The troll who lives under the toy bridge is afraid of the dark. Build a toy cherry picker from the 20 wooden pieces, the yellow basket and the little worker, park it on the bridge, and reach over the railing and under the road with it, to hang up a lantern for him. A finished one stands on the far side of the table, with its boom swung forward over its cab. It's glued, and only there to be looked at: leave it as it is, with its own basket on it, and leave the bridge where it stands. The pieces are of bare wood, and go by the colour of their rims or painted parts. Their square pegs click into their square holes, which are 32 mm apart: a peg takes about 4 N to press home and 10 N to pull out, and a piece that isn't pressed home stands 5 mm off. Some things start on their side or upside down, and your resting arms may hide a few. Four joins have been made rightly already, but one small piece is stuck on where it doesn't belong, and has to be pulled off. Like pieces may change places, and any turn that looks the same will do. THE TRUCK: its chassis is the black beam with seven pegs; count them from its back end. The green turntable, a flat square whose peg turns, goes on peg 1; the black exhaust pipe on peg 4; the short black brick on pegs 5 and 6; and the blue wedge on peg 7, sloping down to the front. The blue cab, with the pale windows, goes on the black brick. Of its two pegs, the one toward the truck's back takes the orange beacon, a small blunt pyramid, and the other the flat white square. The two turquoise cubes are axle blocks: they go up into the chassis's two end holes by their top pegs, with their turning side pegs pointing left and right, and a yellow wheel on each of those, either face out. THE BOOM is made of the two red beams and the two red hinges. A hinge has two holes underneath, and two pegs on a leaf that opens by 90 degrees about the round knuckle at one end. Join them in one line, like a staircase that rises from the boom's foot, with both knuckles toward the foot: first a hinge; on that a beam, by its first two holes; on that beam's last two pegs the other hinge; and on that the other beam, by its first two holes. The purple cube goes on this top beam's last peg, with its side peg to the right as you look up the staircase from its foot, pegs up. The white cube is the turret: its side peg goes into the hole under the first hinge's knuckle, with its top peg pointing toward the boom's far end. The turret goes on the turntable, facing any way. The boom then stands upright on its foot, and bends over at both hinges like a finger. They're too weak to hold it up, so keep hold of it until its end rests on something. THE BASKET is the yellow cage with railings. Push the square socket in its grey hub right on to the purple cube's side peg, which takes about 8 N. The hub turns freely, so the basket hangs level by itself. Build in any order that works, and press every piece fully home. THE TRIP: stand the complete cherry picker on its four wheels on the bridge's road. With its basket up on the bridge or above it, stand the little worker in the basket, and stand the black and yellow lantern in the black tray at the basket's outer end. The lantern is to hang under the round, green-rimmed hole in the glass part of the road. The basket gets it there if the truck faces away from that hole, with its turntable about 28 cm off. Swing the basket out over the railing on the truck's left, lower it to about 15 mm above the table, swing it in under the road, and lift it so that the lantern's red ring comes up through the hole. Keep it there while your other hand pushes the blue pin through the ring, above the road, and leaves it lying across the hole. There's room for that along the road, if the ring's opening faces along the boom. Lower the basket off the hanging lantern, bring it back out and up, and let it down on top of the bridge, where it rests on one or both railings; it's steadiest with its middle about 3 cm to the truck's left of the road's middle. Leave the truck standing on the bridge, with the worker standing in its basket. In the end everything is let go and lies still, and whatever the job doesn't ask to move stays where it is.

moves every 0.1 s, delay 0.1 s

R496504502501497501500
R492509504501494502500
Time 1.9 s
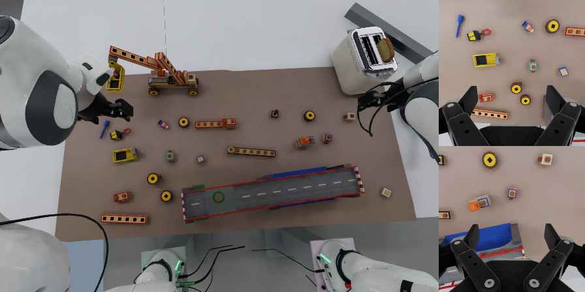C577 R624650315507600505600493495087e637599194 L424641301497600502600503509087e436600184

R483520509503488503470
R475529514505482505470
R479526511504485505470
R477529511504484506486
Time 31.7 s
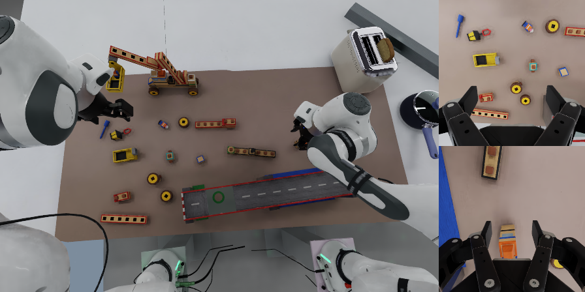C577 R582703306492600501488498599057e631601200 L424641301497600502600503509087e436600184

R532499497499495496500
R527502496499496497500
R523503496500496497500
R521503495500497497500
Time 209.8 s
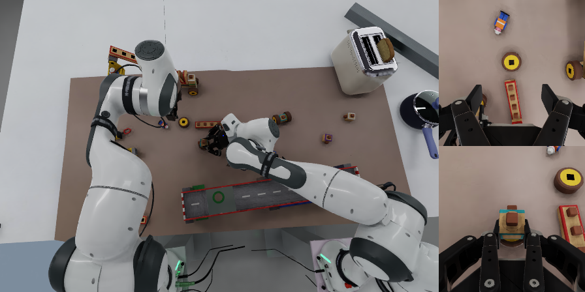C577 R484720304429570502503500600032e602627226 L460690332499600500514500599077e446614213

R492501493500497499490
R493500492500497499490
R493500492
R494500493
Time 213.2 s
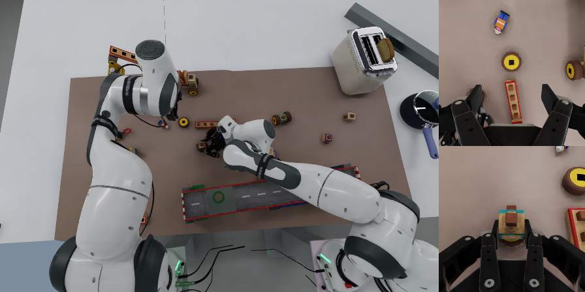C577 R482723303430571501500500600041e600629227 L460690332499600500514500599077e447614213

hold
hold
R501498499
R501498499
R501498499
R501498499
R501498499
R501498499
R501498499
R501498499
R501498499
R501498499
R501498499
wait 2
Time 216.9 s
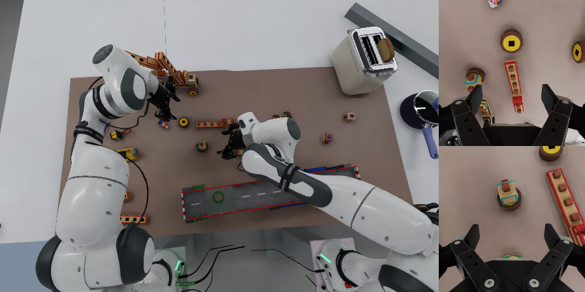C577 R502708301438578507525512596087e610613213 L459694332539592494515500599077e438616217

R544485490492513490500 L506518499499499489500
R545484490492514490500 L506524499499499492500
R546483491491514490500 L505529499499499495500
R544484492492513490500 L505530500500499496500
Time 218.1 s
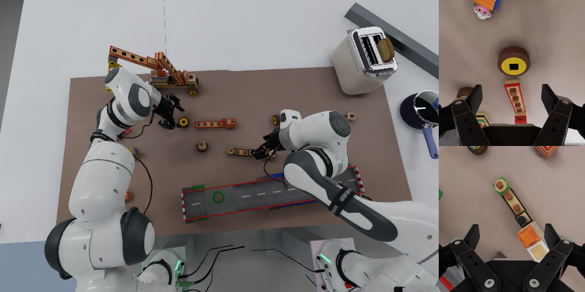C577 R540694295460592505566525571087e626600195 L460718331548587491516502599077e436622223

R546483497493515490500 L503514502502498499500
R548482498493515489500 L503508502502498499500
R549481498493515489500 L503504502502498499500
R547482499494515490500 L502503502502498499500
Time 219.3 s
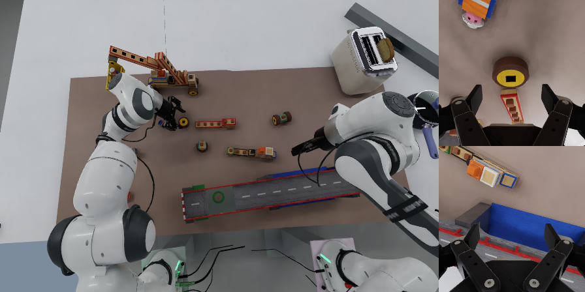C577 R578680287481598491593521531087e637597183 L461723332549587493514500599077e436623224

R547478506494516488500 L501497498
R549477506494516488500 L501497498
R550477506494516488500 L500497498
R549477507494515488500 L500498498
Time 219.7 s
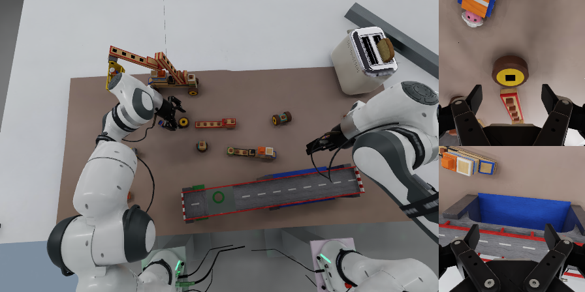C577 R590675285487598485598516516087e638597183 L461723332549587493514500599077e436623224

R545478507495514489500
R540481508496513490500
R535484509497511490500
R531486509497510491500
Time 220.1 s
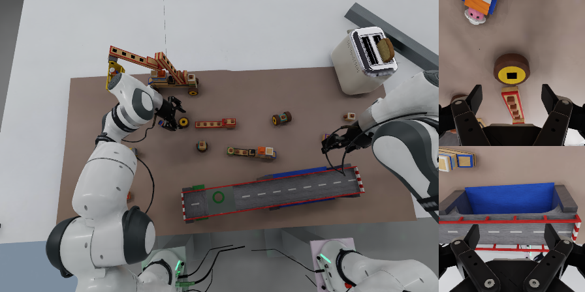C577 R601670284490597479599510503087e639597183 L461722332549587493514500599077e436622224

R527488510498508491500
R523490511499507492500
R521492512499506492500
R520493512499506492500
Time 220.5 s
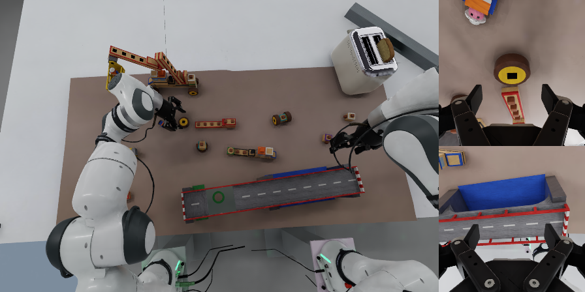C577 R606667283492597476600508497087e640597183 L461722332549587493514500599077e436622223

R520493512499506492500
R520492513499506492500
R520493513499506492500
R517494514500505493500
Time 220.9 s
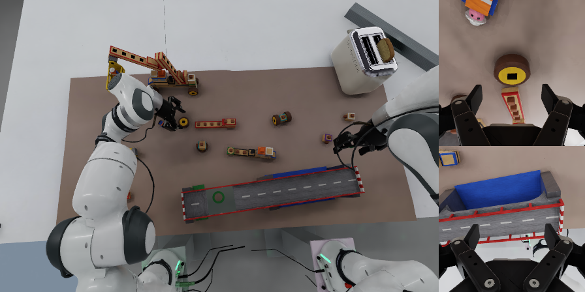C577 R609666282493596475600506493087e640597183 L461722332549587493514500599077e436622223

R514495514500504493500
R512496515500503494500
R512497514500503494500
R512497515500502494500
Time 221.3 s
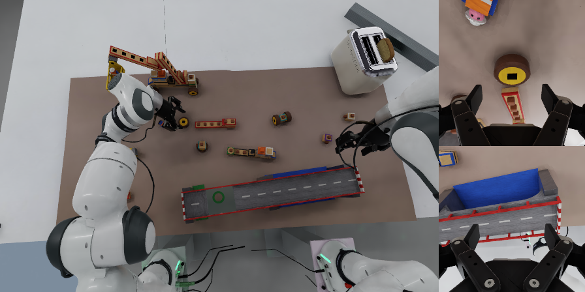C577 R610665282493596474600505492087e640597183 L461722332549587493514500599077e436622223

R512497515500502494500
R509497514500502495500
R505498511501502497500
R502498507
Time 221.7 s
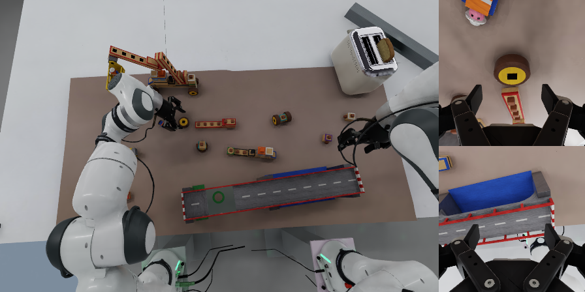C577 R612665284497597474600501490087e639597185 L461722332549587493514500599077e436622223

R501499503
R500498499
R500498498
R500499497
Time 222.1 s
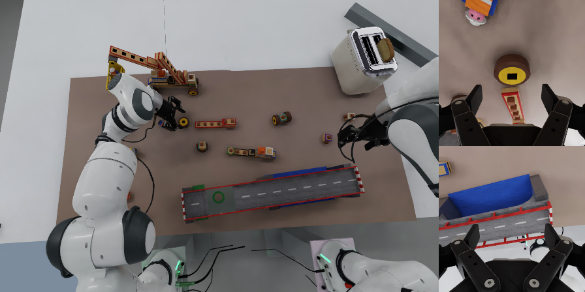C577 R613665286498597475599500490087e639597187 L461722332549587493514500599077e436622223

R500500497
R500500497
R500500497
R500500497
R500500497
R500500497
R500500497
R500500497
R500501497
R500502498
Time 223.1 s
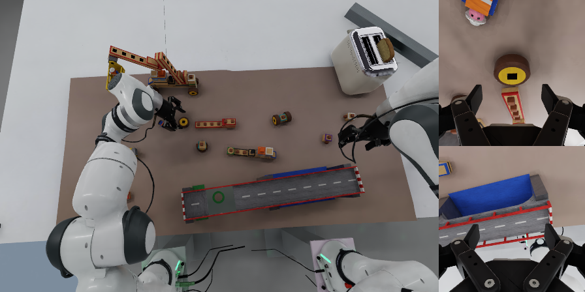C577 R613664286497597475599500490087e639597187 L461722332549587493514500599077e436622223

R500502499
hold
hold
R499500502
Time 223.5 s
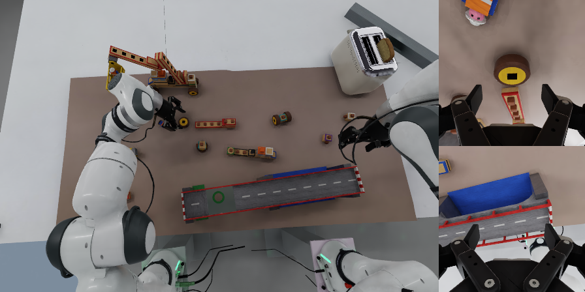C577 R613665285497597475599500490087e639597186 L461722332549587493514500599077e436623224

R499500502
R499500502 L500505501
R499500502 L500509501
L500509501
L500512501
L500514501
L501514501
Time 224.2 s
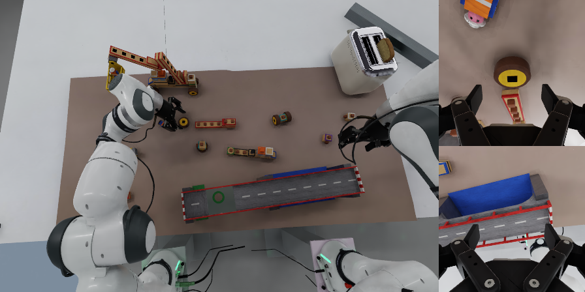C577 R613665286497597475599500489087e639597186 L461724332549587493515500599077e436623224

L501515501
L502512500
L502510500
L502509500
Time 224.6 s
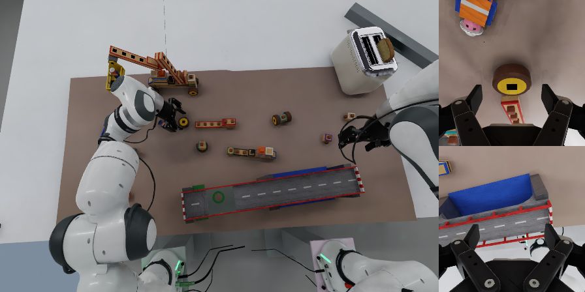C577 R613665286497597475599500489087e639597186 L460727332549587493515500599077e436624225

L502507500
L502506500
L502505500
L502505500
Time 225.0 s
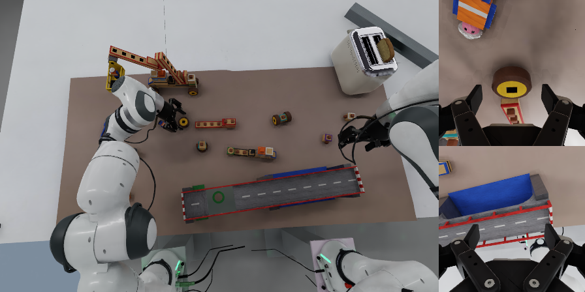C577 R613665286497597475599500490087e639597186 L460728332548587493515500599077e436624225

L502504500
L502503499
L502501499
hold
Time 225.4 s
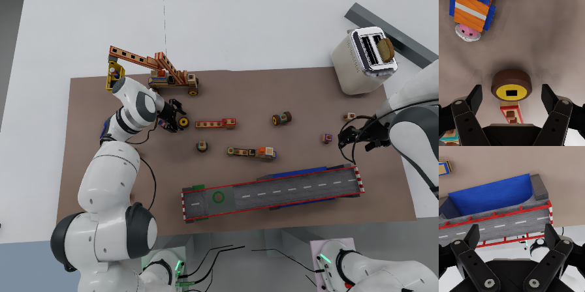C577 R613665286497597475599500490087e639597186 L461729332549587493514500599077e436625226

hold
L500499500499500499460
L500499500499500499460
L499499500499500499460
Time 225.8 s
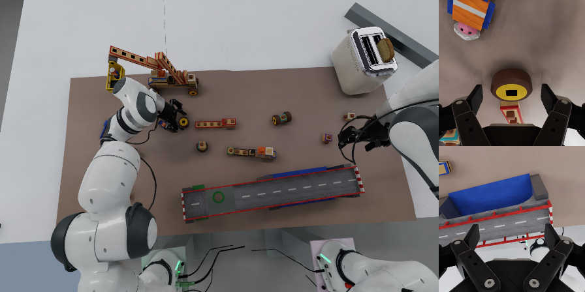C577 R613665286497597475599500490087e639597186 L461729332549587493514500599077e436625226

L499499500499500500460
L499499500499500500460
L499499500499500500460
L499499500499500500460
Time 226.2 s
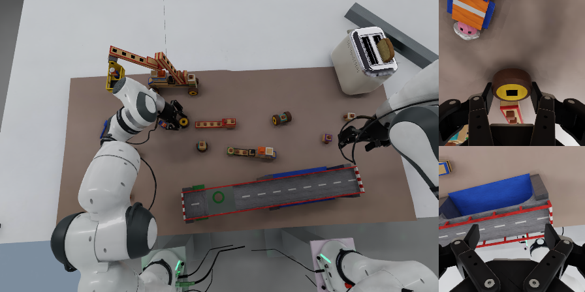C577 R613665286497597475599500490087e639597186 L461729332549587493514500599051e436625226

hold
hold
hold
hold
hold
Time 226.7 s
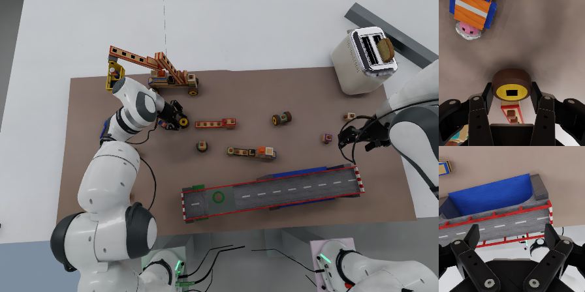C577 R613665286497597475599500490087e639597186 L461729332549587493515500599051e436625226

hold
hold
hold
hold
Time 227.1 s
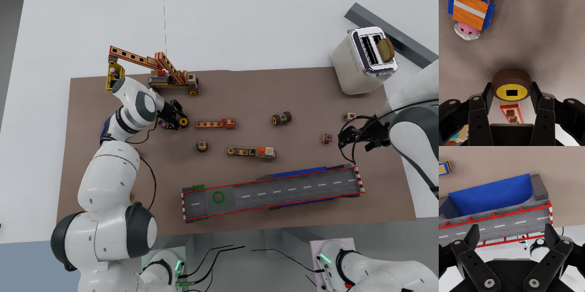C577 R613665286497597475599500490087e639597186 L461729332550587493515500599051e436625226

hold
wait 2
L500494499
L499489499
L503476493
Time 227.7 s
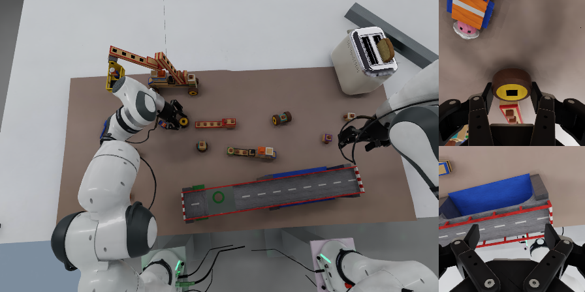C577 R613665286497597475599500490087e639597186 L461728332550586493514500599051e436625226

L507465487500499500490
L516456473500498501490
L525450459501497501490
L532450444501496502490
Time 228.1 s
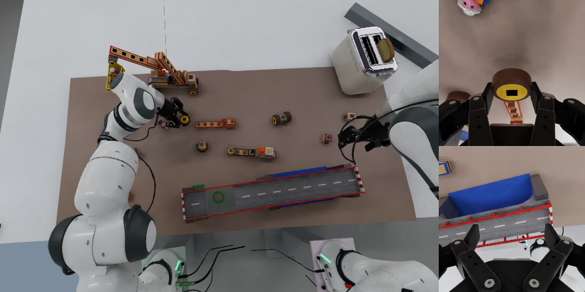C577 R613665286497597475599500490087e639597186 L464721332551586493513501599051e437622223

L536453434501495502490
L534464434501494502490
L528476439502494502490
L521487448502495502490
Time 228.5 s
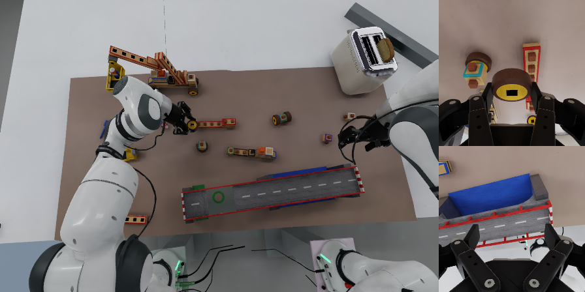C577 R613665286497597475599500490087e639597186 L476707319551586493509502600051e439611210

L514494459502496501490
L511501467502496501490
L509505474502496500490
L508507477503496500490
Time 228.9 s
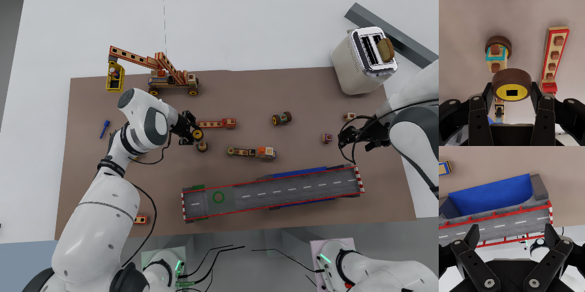C577 R613665286497597475599500490087e639597186 L481705309550587494507503600051e440606200

L508505480503497500490
L508503481503497499490
L507500484503497499490
L505500486503497499490
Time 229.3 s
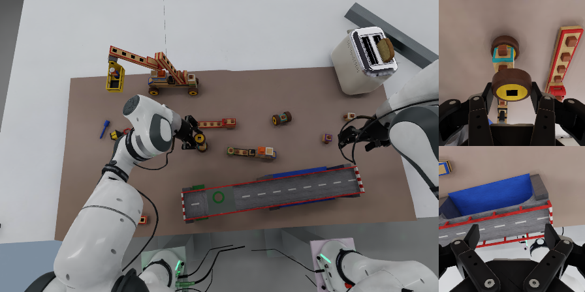C577 R613665286497597475599500490087e639597186 L482708306549587495506503600051e441605198

L503502488503497499490
L502504489503497499490
L502503490503497499490
L502501491503498498490
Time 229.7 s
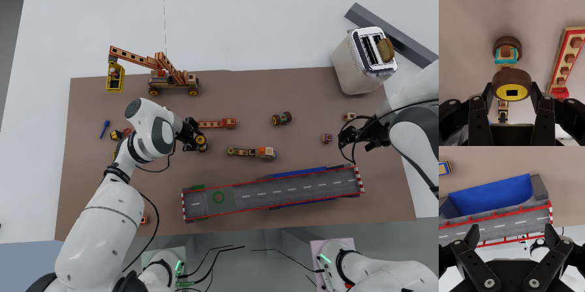C577 R613665286497597475599500490087e639597186 L483710304549587495505502600051e441604198

L503498491503498498490
L502497492503498498490
L502497492503498499490
L502497492503499499490
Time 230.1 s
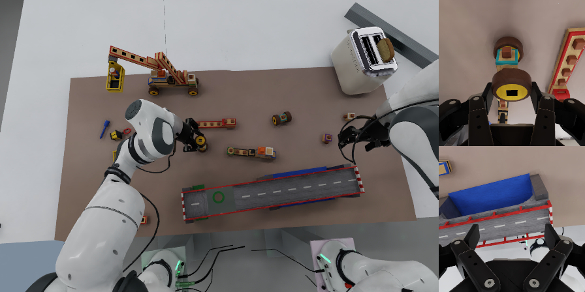C577 R613665286497597475599500490087e639597186 L483710304549587496504503600051e441604197

L501497491
L500498491
L498499494
L498501497
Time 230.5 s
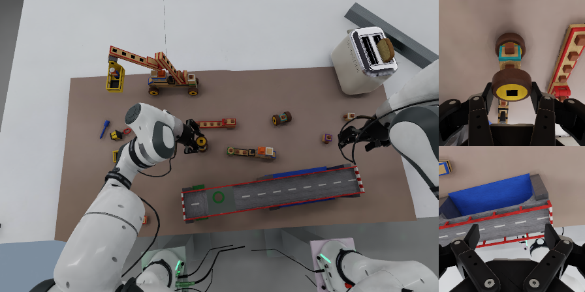C577 R613665286497597475599500490087e639597186 L484709302550587498503500600051e441603195

L499501500
L500502502
L501501503
L501501503
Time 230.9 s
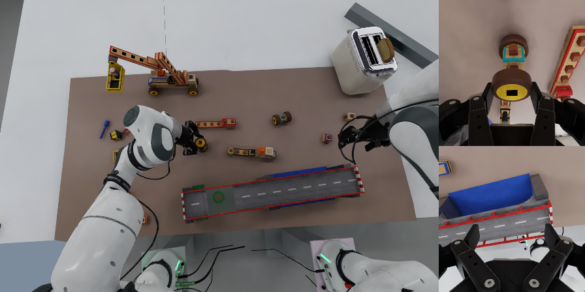C577 R613665286497597475599500490087e639597186 L483709301550587498504500600051e441603193

L501501503
L501501503
L500501503
L500501503
L500501503
L500501503
L500501503
L500502503
L500502503
L500502502
L500502501
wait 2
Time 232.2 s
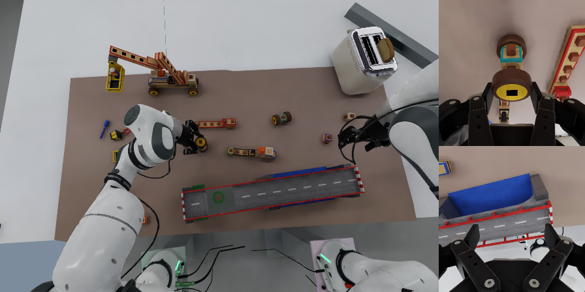C577 R613665286497597475599500490087e639597186 L483710302550587498504500600051e441603194

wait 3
L501500498
L501501498
L501503498
L501504498
L501505498
L501505498
L501504498
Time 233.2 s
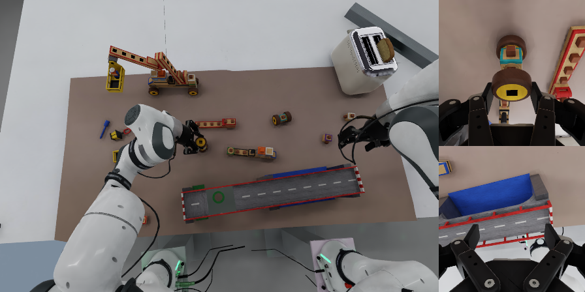C577 R613665286497597475599500490087e639597186 L484710302550587498504500600051e441603195

L501503498
L501502499
L501501499
L501501499
L501501499
L501501499
hold
L501501499
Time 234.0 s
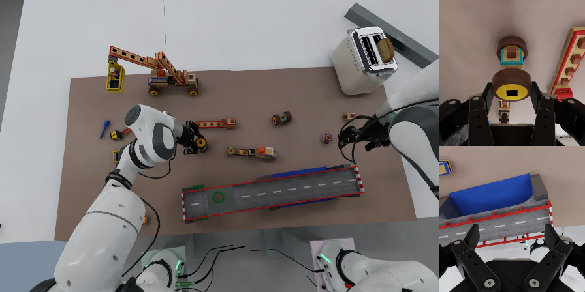C577 R613665286497597475599500490087e639597186 L484711302550587498504500600051e441603195

L501501499
hold
hold
L500500499
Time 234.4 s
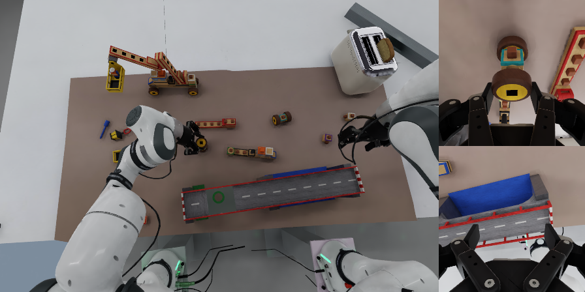C577 R613665286497597475599500490087e639597186 L484712302550587498504500600051e441603195

L500500499
L500501499
hold
hold
L500501499
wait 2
L499501499
hold
L499502499
L499502498
L499503498
L499503498
L499503498
L499503498
L499503498
L499503498
L499503498
L499503498
L499503498
L499503498
L499501498
L499500499
hold
L498500499
L498500500
L498500500
L497500500
L497500501
L497500501
L497500501
L497501501
L497501501
L498502500
L499503500
L499503500
L499503499
L499503499
L499503499
L499503499
L499503500
L499503500
L499503500
L499502499
L499502499
L499502500
L499502500
L499502501
L499502501
L500502501
L500502501
L501502501
L501502500
L501502500
L501502499
L501502499
L501502498
L500502498
L499502498
L499502499
L498502499
L498502500
L498502500
L498502501
L499502502
L500502502
L501502502
L501502501
L502502501
L502502500
L502502499
L502502498
L501502498
L500502497
L499502497
L499502498
L500503499
L500503499
L500503500
L500503500
L500503500
L500503500
L500503500
L500503500
L500503500
L500503500
L500503500
L500501500
L500499500
L500495500
L500492500
L500492500
L500492500
L500492500
L500492500
L500492500
L500492500
L500492500
L500493499
L499495499
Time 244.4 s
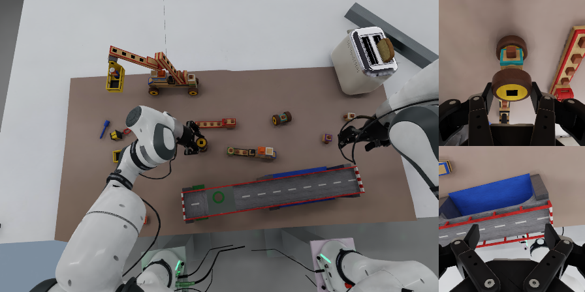C577 R613665286497597475599500490087e639597186 L484712302550586498504500600051e441603195

L499496498
L500498498
hold
hold
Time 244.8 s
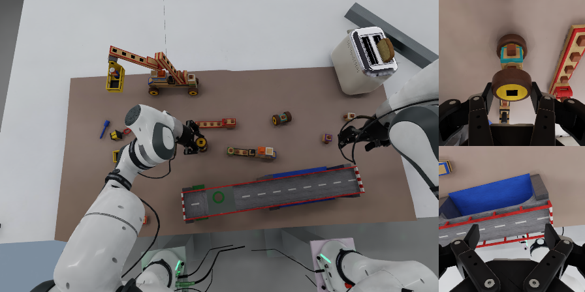C577 R613665286497597475599500490087e639597186 L484710302550587498504500600051e441603195

hold
hold
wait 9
L501499501499500502490
L501499502497500504490
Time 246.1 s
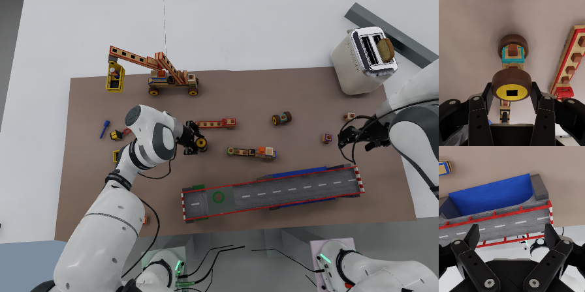C577 R613665286497597475599500490087e639597186 L484710301550587498504501600051e441603194

L502498503493500508490
L504497505489500510490
L506497508489500510490
L507500512490500508490
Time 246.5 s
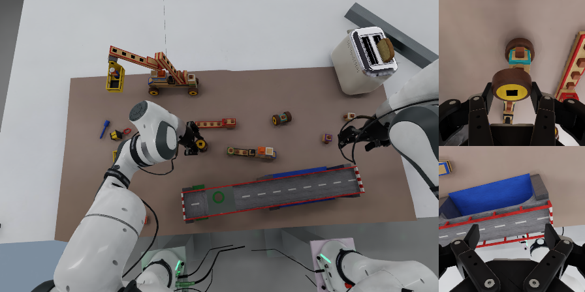C577 R613665286497597475599500490087e639597186 L483709299542590492503507600051e442603195

L506506514493500505490
L504509514495500502490
L503511513497500501490
L502509512
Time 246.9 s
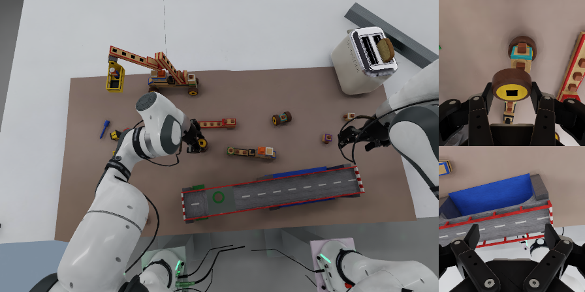C577 R613665286497597475599500490087e639597186 L484708300537592487502513599051e443604197

L502508510
L502506510
L502506509
L502505507
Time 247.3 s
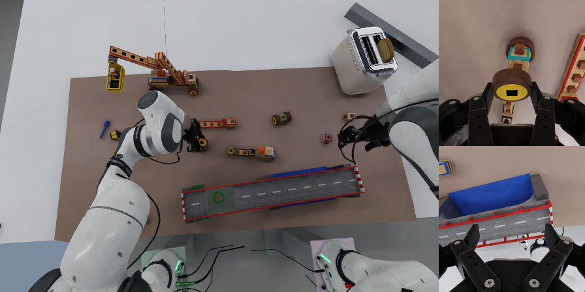C577 R613665286497597475599500490087e639597186 L484709301537592486502514599051e443605199

L501503505
hold
hold
L499497498
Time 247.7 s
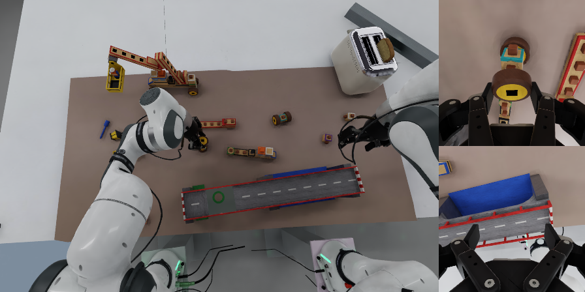C577 R613665286497597475599500490087e639597186 L485710303537592485502515599051e444607202

L499498497
L499498497
L499498497
L499498497
L499498497
L500498497
L500498497
L500498497
L500499497
L499499497
L499500497
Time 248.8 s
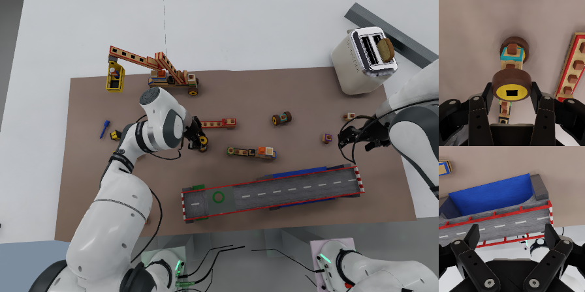C577 R613665286497597475599500490087e639597186 L485710303537592485502515599051e444607201

L500501498
L500501499
hold
hold
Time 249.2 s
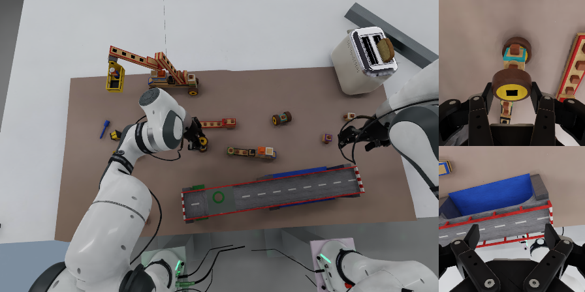C577 R613665286497597475599500490087e639597186 L485710303537592485502515599051e443606201

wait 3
L501501502
L501503502
L501504502
L501505502
L501505502
L501504503
L501503503
L501503503
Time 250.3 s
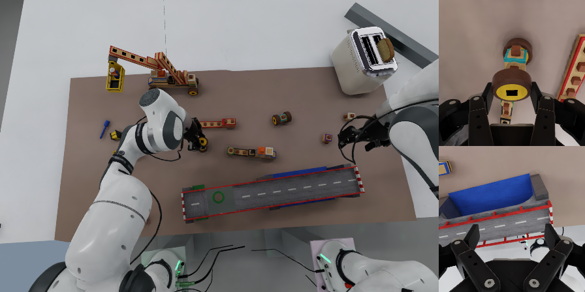C577 R613665286497597475599500490087e639597186 L485710302537592485502515599051e443606201

L501503503
L501503503
L501503502
L502502502
L502502502
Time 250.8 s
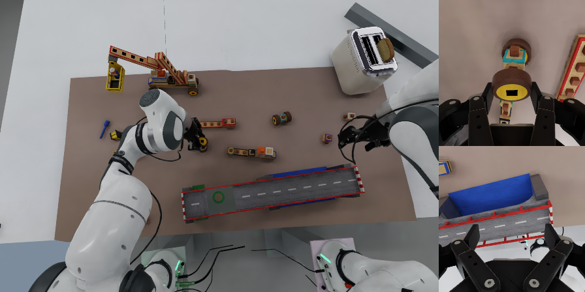C577 R613665286497597475599500490087e639597186 L485711303537592486502515599051e443606201

L501502502
L501502502
L500502502
L500502502
L501501502
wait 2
L501498501
